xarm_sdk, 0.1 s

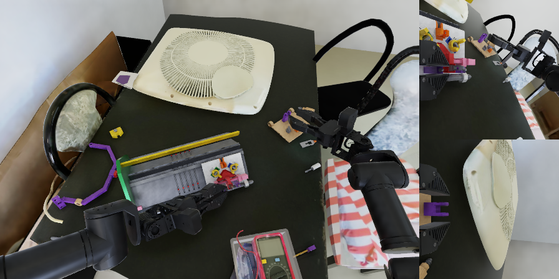R 684 -321 70, 84 47 -27, 49 -87 1, 41. L 423 3 71, 48 -80 -36, -74 -14 -66, 11. Camera 142 78 750, 57 -8 -82, -13 -99 0
right.set_servo_cartesian([684.2, -320.7, 69.8, 178.2, -74.2, 30.8])
right.set_gripper_position(327)
left.set_servo_cartesian([423.0, 3.5, 70.8, -118.8, -41.0, -128.9])
left.set_gripper_position(88)

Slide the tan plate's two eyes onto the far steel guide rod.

right.set_servo_cartesian([684.2, -320.7, 69.7, 178.4, -74.1, 30.7])
right.set_gripper_position(333)
left.set_servo_cartesian([424.0, 9.0, 70.8, -119.8, -42.0, -128.1])
left.set_gripper_position(0)
